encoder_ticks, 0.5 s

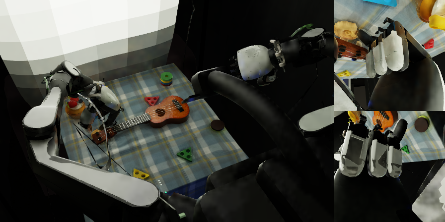R joints -29 -20 57 -87 52 -19, 374 -317 149, 1 0 -100, -44 -90 0, 55, tips 40 115 72, 44 38 85, 26 79 3, 39 82 -12, 57 74 -22. L joints 15 -87 114 134 -63 -38, 494 159 24, -43 35 -83, 24 -85 -48, 33, tips 23 -102 81, 24 -47 86, 19 -76 14, 35 -75 4, 52 -75 -7. Camera -245 248 857, 62 -29 -73, -42 -91 0
1713,1825,2699,1063,2638,1831,55,40,115,72,44,38,85,26,79,3,39,82,-12,57,74,-22,2217,1055,3348,3572,1331,1611,33,23,-102,81,24,-47,86,19,-76,14,35,-75,4,52,-75,-7

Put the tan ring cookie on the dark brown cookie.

1713,1825,2699,1063,2638,1831,61,40,115,72,44,39,85,26,79,3,39,82,-12,57,74,-22,2230,1106,3322,3548,1351,1602,39,23,-102,81,24,-47,86,19,-76,14,35,-75,4,52,-75,-7
